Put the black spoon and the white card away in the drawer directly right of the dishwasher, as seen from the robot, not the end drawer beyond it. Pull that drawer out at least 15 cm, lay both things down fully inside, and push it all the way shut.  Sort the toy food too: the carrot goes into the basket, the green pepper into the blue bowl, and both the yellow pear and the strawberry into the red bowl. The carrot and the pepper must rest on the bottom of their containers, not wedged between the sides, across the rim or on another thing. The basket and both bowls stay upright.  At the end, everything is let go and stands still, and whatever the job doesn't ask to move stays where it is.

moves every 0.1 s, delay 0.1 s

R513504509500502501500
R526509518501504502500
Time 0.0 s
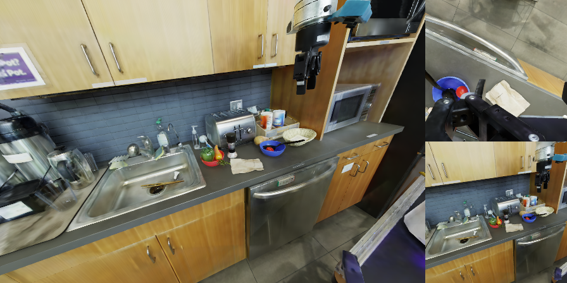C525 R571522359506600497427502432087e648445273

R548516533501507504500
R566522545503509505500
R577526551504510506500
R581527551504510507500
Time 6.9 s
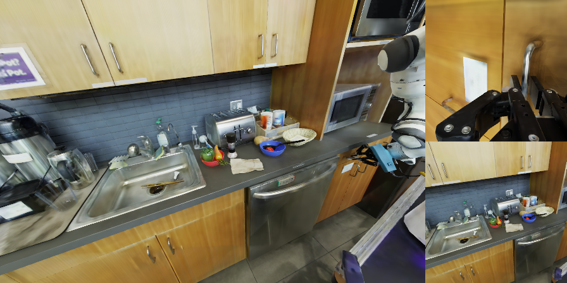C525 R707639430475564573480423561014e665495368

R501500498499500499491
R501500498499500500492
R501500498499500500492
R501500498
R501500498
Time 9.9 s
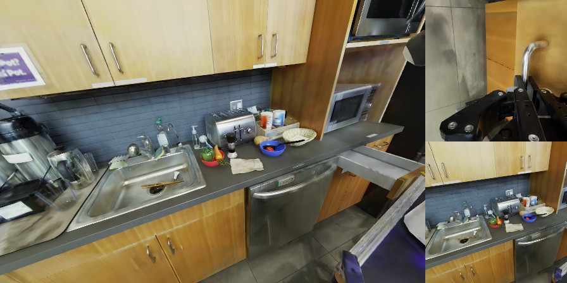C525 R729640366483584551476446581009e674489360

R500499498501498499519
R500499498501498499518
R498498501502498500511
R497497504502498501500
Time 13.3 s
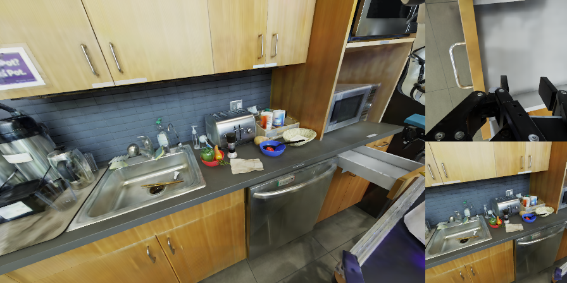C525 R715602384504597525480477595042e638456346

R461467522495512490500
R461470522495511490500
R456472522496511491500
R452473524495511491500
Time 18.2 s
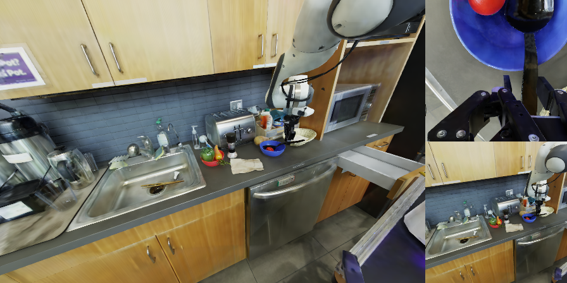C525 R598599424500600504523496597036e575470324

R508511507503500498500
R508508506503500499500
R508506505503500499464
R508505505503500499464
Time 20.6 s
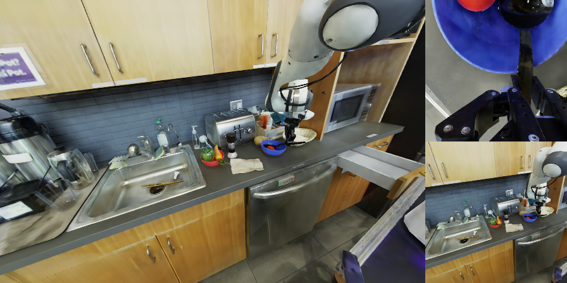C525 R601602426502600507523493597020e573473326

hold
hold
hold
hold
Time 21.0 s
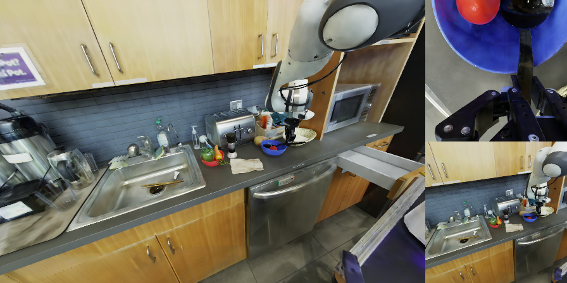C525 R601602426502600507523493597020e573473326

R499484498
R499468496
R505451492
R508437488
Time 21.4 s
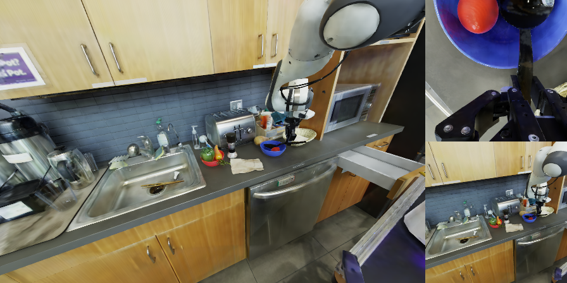C525 R602600426503600507522492597020e574472324

R525444478501508504490
R541458470502514506490
R560475461502519507490
R573486458502521507490
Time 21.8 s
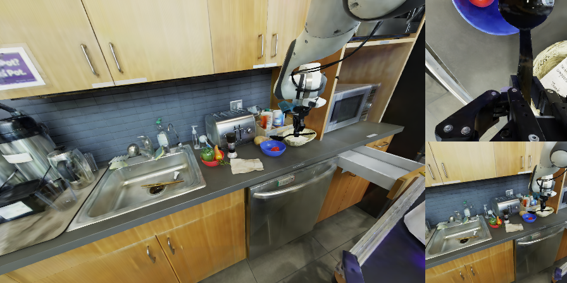C525 R611587422503600509528491596020e578464318

R578490458504522507490
R577491460505521507490
R576491464506521508490
R575491467507521508490
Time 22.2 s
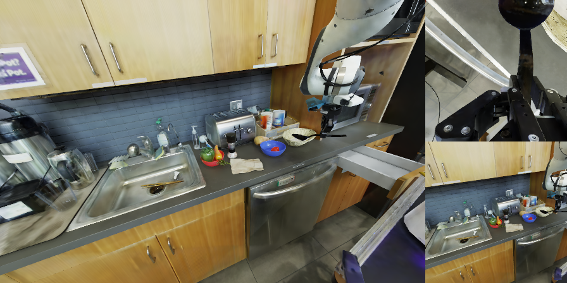C525 R638586408502600509549491587020e587457316

R577492473508522508490
R580494478508522507490
R585496485506522506490
R588497491504522505490
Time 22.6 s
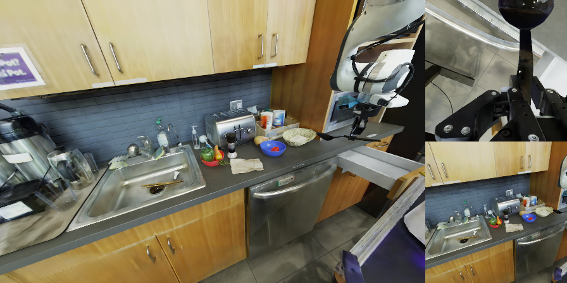C525 R662586395499599513567491574020e597452320

R589498498500522503490
R588498505497520501490
R589499514494520500490
R590500519492521499490
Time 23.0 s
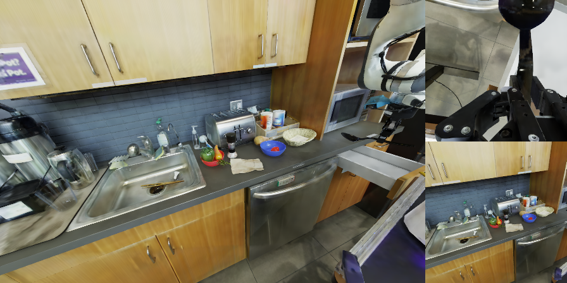C525 R687589388499599511581495558020e611451332

R592504520489522499490
R596509516486523498490
R588522514486519497490
R579535512487515497490
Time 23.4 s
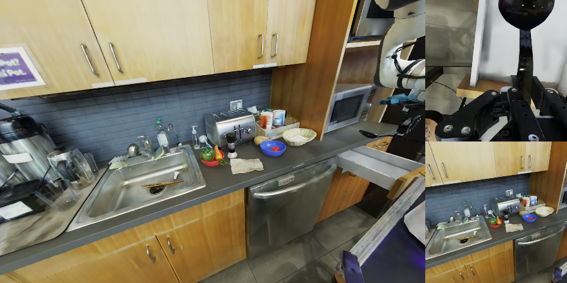C525 R712590392499600505591499541020e624458348

R558539511489509497490
R542538512492506498490
R526525513495504498490
R516511513498503498490
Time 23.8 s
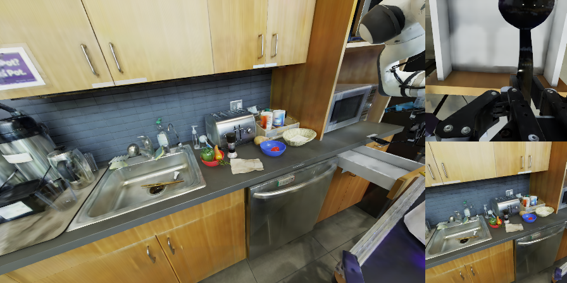C525 R728601392501600496594501534019e634470361

R510501512499503499490
R506495511
R506494510500503500490
R505494508500503500490
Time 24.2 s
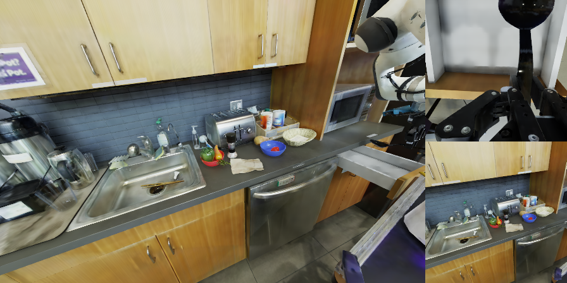C525 R730604394502600495594500534019e635475365

R506495506
R505497502
R504499499
R502500498
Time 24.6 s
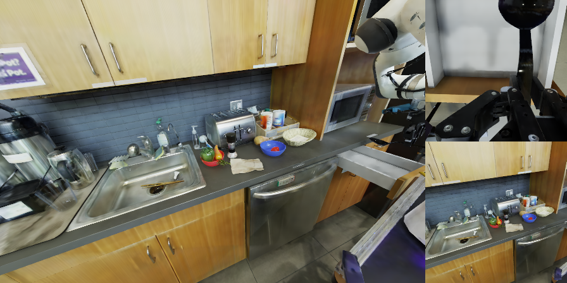C525 R731603396501600495595500532019e635475365

hold
hold
hold
hold
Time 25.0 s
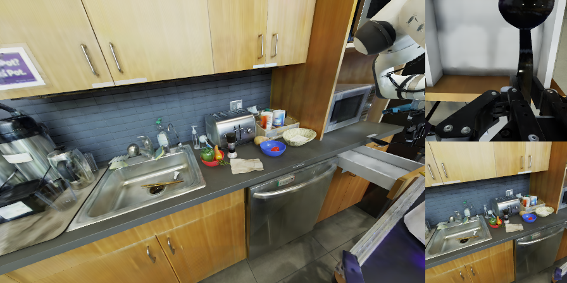C525 R732603395501600495595500531019e635476366

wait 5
R498514501
R498528502499499500490
R497548505498498499490
R500565509498498498490
R501570519505499499490
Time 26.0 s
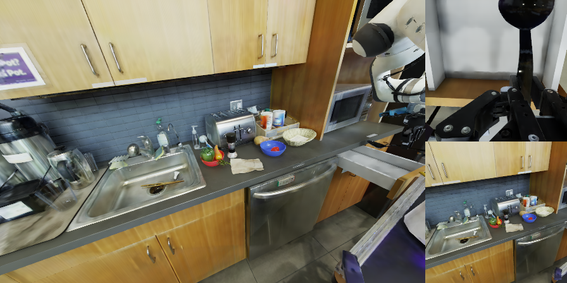C525 R729609396500600493595502532019e636479367

R501568526511499501490
R501560532517499504490
R501551535520499505490
R503540530522499505490
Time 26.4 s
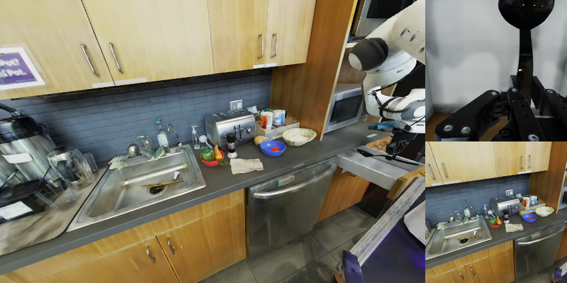C525 R726628403498600501595502532019e641488372

R504532524523499505490
R505526515520499504490
R505522509518500504490
R505515505512500502490
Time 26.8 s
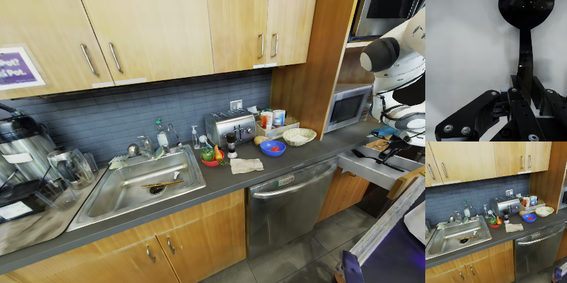C525 R725637409491597522594502533019e652491371

R503510504507500500490
R501506503504499499521
R499504503503499499521
R499504501502499499521
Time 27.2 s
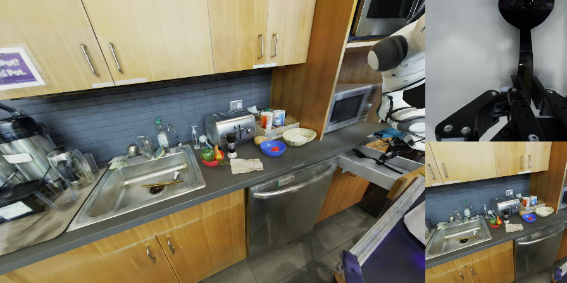C525 R726639410489595528594501533023e657492370

R500504499502500499514
R501504498501500499505
R501504497
R501504497
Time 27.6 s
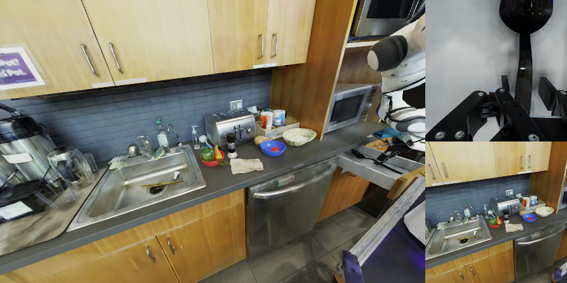C525 R726639411489595529594500534040e657492370

R502504497
R502503497
R501502498
hold
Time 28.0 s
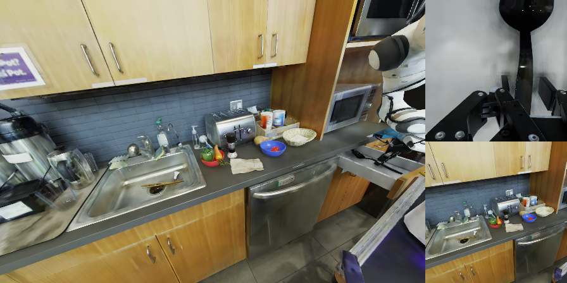C525 R726640411490595530594500534040e658492370

hold
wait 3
R501483495
R503466489
R498448484500499500540
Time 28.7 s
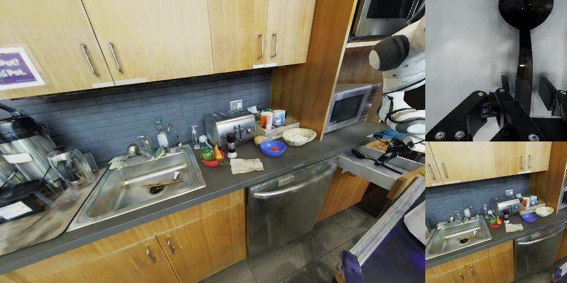C525 R727640410491595530594499533040e658491369

R489432479499497501540
R468427477494486500537
R450427476490475499529
R430431477486467499520
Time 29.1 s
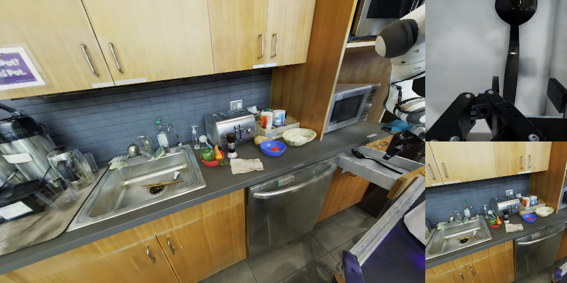C525 R729625406493596527591496540064e654481365

R418436477483463498512
R412441479482462497500
R411444480482462497500
R411449487484462497500
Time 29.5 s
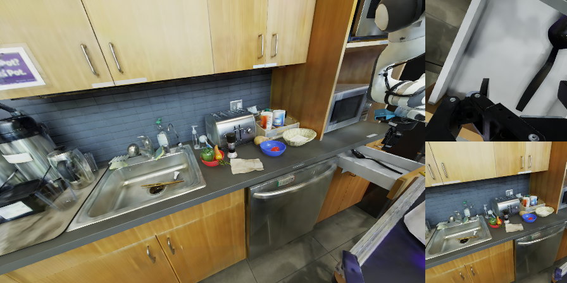C525 R710608404492599507568500573080e639465356

R413453492486462497500
R412458503493462499500
R411462510499461501500
R412467519502462502500
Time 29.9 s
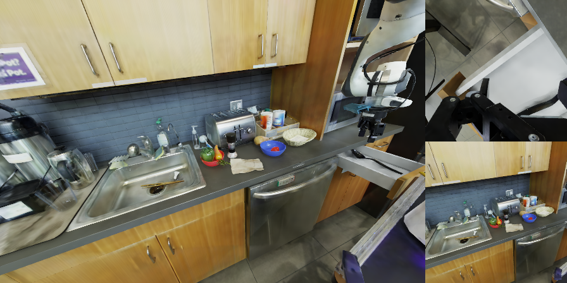C525 R684596407498600493532507594080e626455344

R415471526504462503500
R419475533506462503500
R422480539506461502500
R429486549505462501500
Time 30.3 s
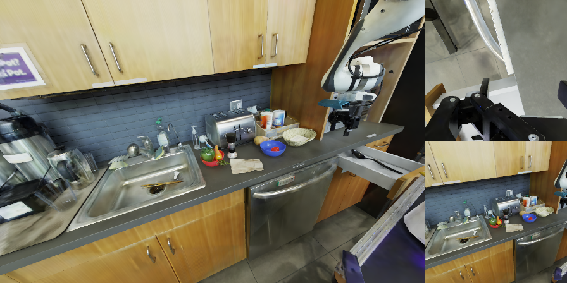C525 R657588417497600497493503600080e623449335

R435491558505463499500
R448499566502470497500
R460509571499476496500
R477516562497484496500
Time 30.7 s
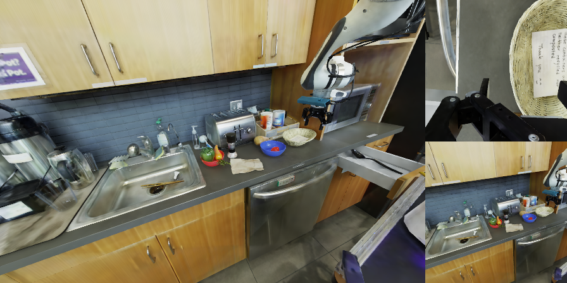C525 R634584434496600503458495591080e618451337

R489520552496489496500
R499518532495494496500
R503512517496497498500
R504506507496499499500
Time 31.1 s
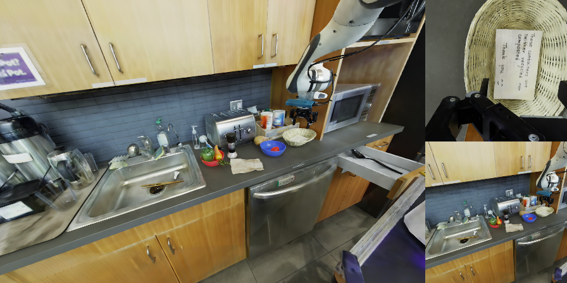C525 R629588449500600503447498585080e612460347

R503501502497500500500
R502499499497500501500
R501499498
R501500499
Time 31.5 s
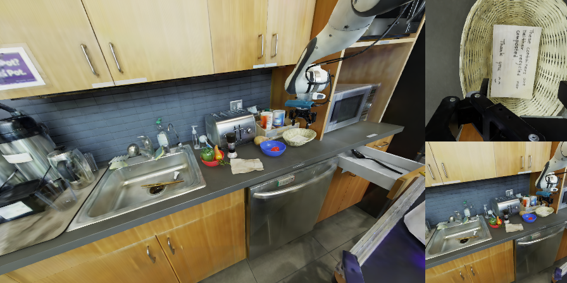C525 R629589450500600501447499585080e611462349

hold
hold
R500502500
hold
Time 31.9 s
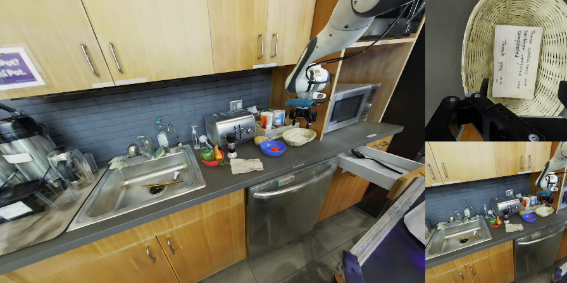C525 R630588450499600500447500585080e612462349

hold
hold
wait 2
R500514500
R501529500
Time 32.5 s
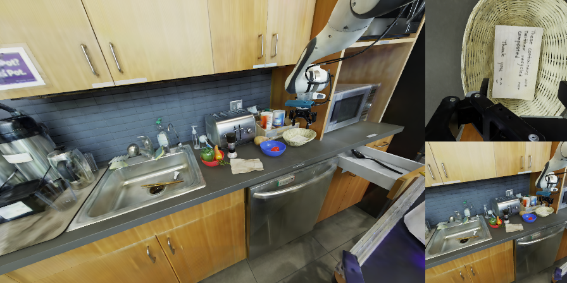C525 R630589450499600499447500585080e611463350

R501544501500501499500
R503553503
R504547505
R504538506
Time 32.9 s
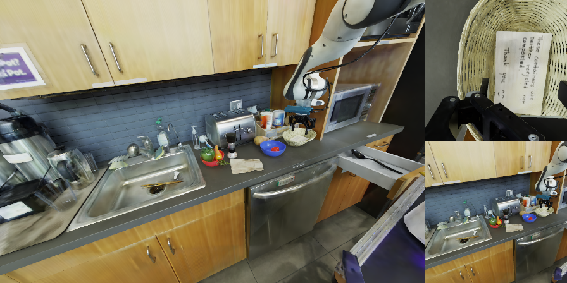C525 R629600448498600498448501585080e611467354

R503527507
R502520507
R501516506
R502516505
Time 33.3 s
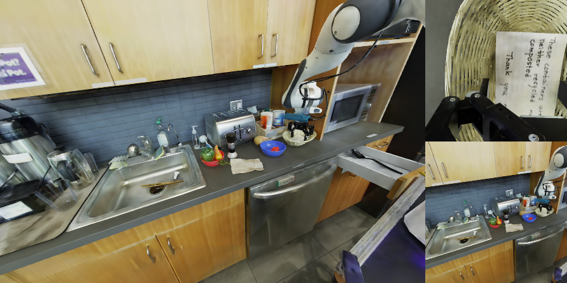C525 R629609449500600497448502585080e609472358

R502511505
R502507504
R502507503
R502507503
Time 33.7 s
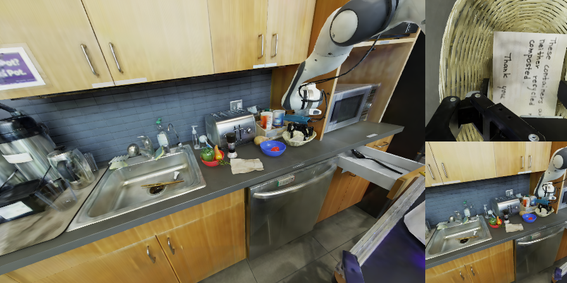C525 R629611449499600498448501585079e609474359

R502507503
R502507502
R503506502502501499460
R503505501501501499460
R503505500501501499460
R503504499501500499460
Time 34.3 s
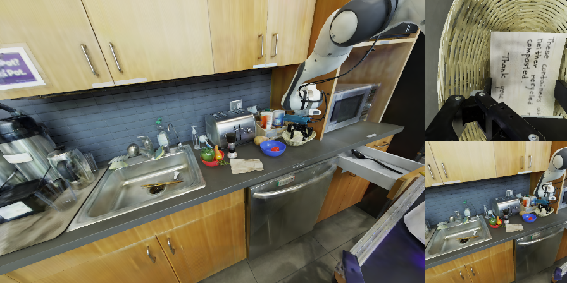C525 R629611450499600499448500585073e609474360

R503504499501500499460
R500500500500500500460
hold
hold
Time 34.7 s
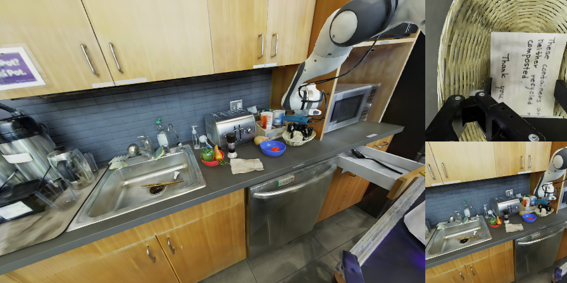C525 R629611450499600499448500585073e609474360

hold
R500485500
R501469499
R502449497
R503430493
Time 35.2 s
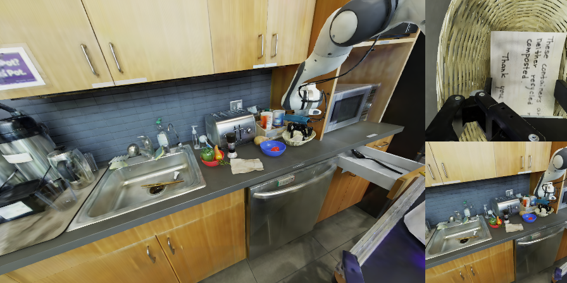C525 R630610451499600500448499585073e610473359

R508429474499502500490
R511435455498504500490
R519453427497507501490
R525468406497508501490
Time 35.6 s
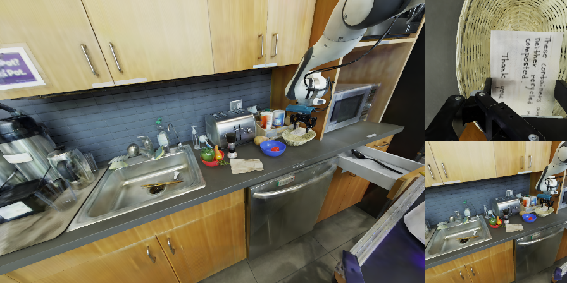C525 R634595450500600502449498586073e612465352

R533479398497509501490
R538484396499510501490
R546489406499509502490
R552493416500509504490
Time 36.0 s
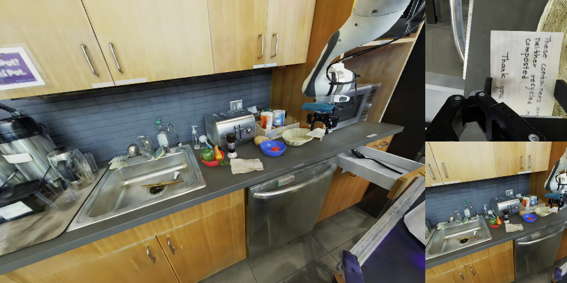C525 R648591428503600500456502590073e619453340

R560499432500507504490
R567504445501506504490
R574508459501504504490
R577511468501504503490
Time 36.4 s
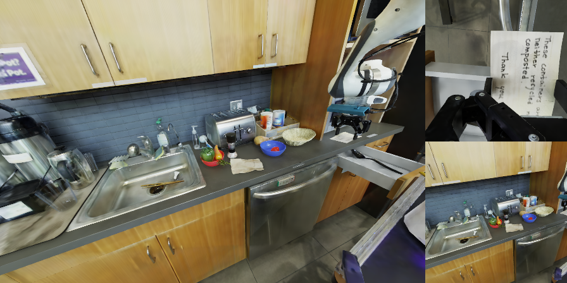C525 R669593409503600499463502593073e629448334

R578517476501504503490
R577524482500503501490
R567534491
R558543497499501500490
